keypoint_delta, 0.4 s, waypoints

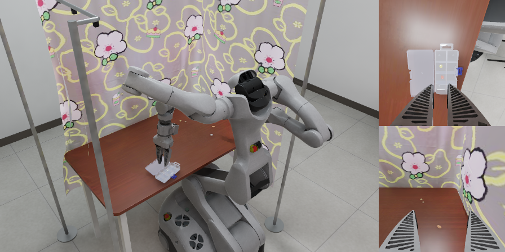R 215 1076 1737, -58 39 71, 77 0 63, 118. L -139 1150 1338, -8 99 -11, 81 0 -59, 31. Camera 1233, 0 56 83, 100 0 0

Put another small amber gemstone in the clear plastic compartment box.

L495456492524499483475500519
